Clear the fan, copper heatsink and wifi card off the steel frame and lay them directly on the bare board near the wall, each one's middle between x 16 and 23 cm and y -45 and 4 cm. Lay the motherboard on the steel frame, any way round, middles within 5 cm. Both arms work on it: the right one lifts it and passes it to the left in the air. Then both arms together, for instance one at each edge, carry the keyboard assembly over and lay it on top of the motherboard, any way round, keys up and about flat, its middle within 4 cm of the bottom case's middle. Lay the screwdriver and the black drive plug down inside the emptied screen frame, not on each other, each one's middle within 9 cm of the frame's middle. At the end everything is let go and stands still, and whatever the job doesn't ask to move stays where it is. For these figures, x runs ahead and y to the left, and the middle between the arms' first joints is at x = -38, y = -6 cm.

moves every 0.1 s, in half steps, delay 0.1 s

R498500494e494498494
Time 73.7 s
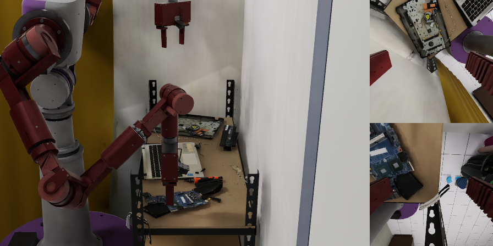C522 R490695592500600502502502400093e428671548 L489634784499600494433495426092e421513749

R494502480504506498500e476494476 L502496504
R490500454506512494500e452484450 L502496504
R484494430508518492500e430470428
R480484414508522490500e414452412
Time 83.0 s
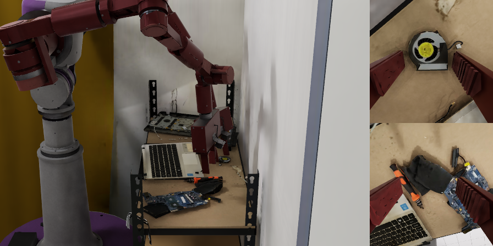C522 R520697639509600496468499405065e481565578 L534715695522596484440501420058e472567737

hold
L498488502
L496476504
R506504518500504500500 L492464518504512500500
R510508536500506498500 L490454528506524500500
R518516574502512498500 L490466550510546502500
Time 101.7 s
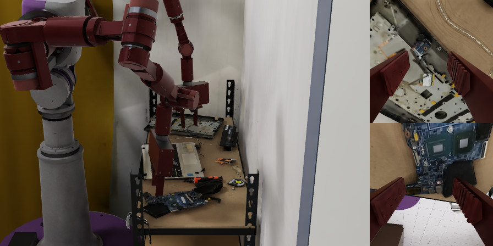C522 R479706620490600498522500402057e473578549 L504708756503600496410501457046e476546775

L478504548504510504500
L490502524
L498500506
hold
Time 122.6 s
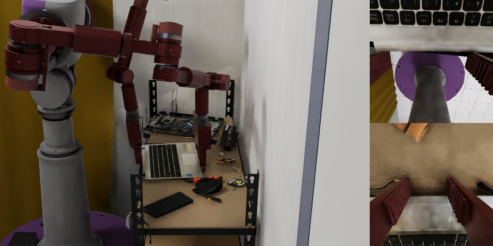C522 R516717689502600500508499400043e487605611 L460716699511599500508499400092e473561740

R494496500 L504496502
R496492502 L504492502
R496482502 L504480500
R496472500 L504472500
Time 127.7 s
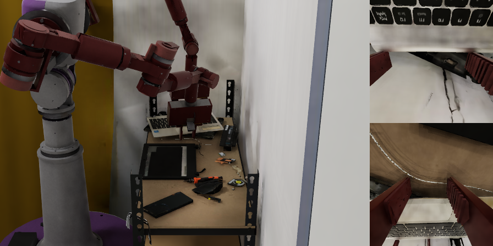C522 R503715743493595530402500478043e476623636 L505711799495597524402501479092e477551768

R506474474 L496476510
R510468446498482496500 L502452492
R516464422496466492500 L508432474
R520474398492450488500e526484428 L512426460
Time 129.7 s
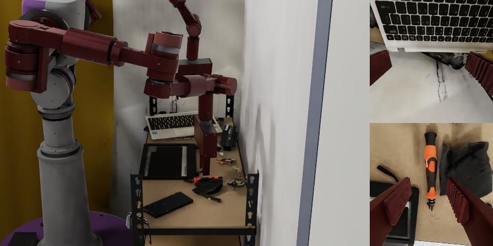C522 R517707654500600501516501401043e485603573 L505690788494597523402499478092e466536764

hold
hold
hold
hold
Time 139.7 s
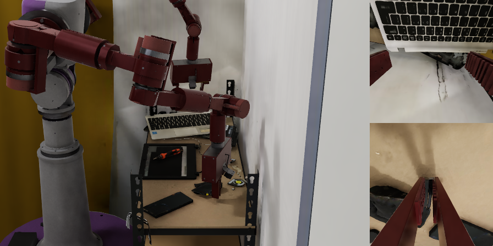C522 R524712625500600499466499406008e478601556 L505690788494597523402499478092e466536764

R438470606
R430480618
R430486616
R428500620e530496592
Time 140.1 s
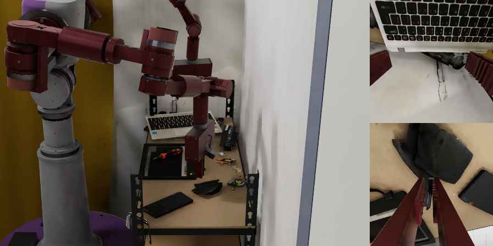C522 R511706647500600500465500406008e483599567 L505690788494597523402499478092e466536764

R428512620e526502602
R432524610
R436530604
R454538574
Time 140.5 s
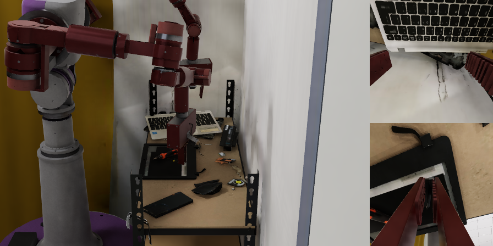C522 R497708672501600500466501406008e488600586 L505690788494597523402499478092e466536764

R470540548
R486530520
R492518508
R498508502
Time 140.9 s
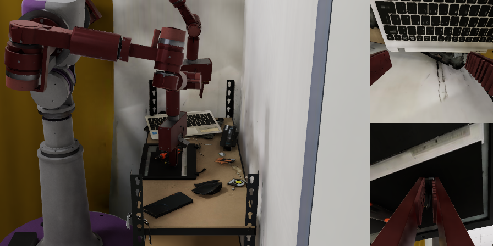C522 R491715681501600500467500406008e488605596 L505690788494597523402499478092e466536764

hold
hold
hold
R500500500500500500519
R500500500500500500519
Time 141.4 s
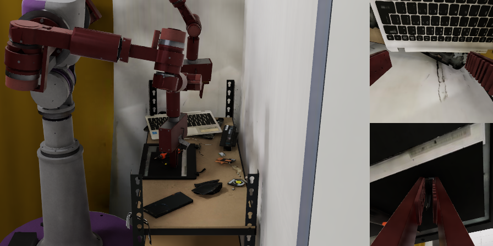C522 R491715680501600500467500406013e488606596 L505690788494597523402499478092e466536764

R500500500500500500508
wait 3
R500488500
R500478500
R500458486
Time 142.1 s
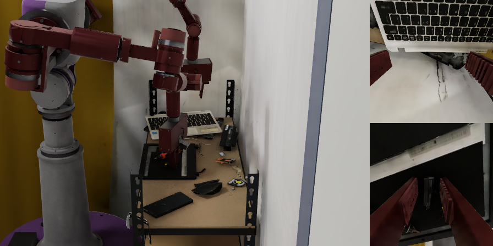C522 R491715680501600500466500406026e488605595 L505690788494597523402499478092e466536764

R500440470
R504430438
R504428412
R506430402
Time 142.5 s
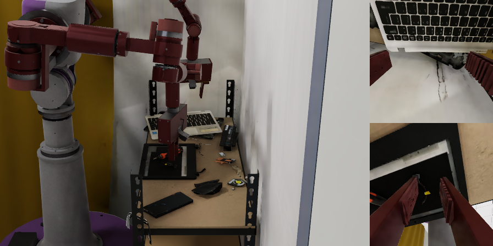C522 R491703671501600500466500406026e487597585 L505690788494597523402499478092e466536764

R504434404
R502454430
R502472456e484464462
R502486482e492478486
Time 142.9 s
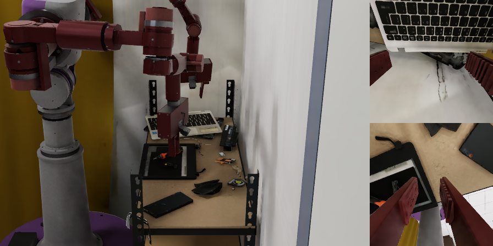C522 R491691654501600499466500406026e483587569 L505690788494597523402499478092e466536764

R502494496
hold
hold
hold
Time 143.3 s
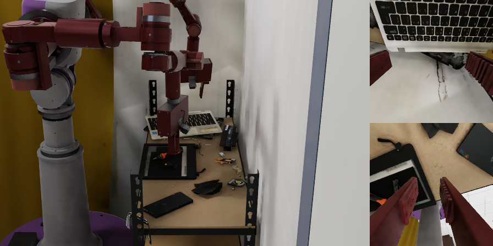C522 R492689653501600500466500406026e483585567 L505690788494597523402499478092e466536764

hold
hold
hold
hold
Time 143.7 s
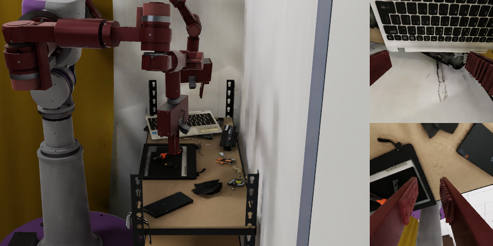C522 R492689653501600500466500406026e483585567 L505690788494597523402499478092e466536764

hold
hold
hold
hold
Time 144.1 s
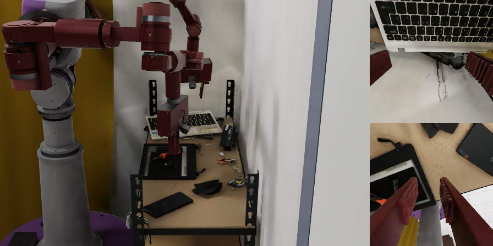C522 R492689653501600500466500406026e483585567 L505690788494597523402499478092e466536764

hold
hold
hold
hold
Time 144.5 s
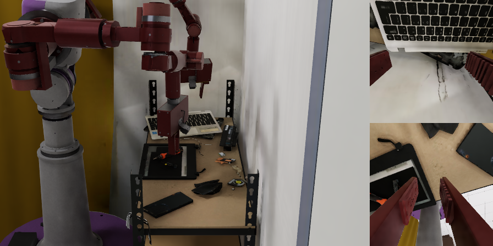C522 R492689653501600500466500406026e483585567 L505690788494597523402499478092e466536764

done
